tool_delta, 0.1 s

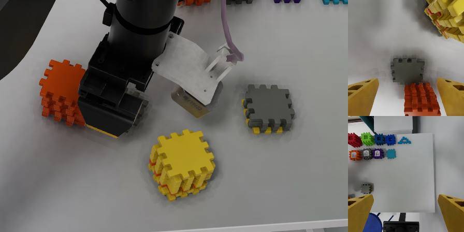R 481 419 602, -8 89 45, 99 2 15, 94. L 78 685 512, 0 100 2, -33 2 -94, 84. Camera 721, 16 81 57, 98 -19 0

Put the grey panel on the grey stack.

R500500500500500500501 L499501508499499501501
